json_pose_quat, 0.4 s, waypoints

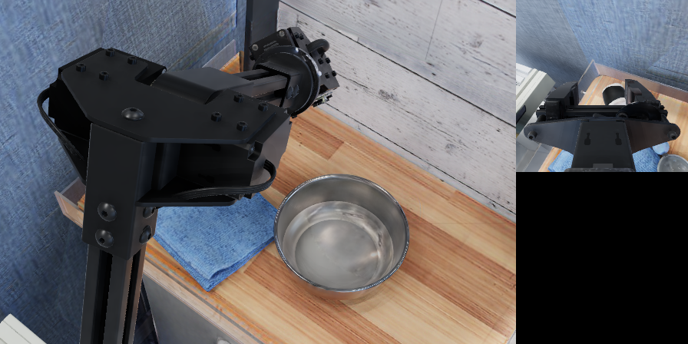R 247 188 84, -53 63 -57, 84 49 -24, 49. Camera 5 -126 612, 44 35 -83, 63 -78 0
{"arm": {"position": [0.247, 0.188, 0.084], "rotation": [0.444, -0.488, -0.739, -0.134], "gripper": 0.049}}

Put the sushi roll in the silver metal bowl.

{"arm": {"position": [0.247, 0.203, 0.061], "rotation": [0.505, -0.343, -0.780, -0.135]}}
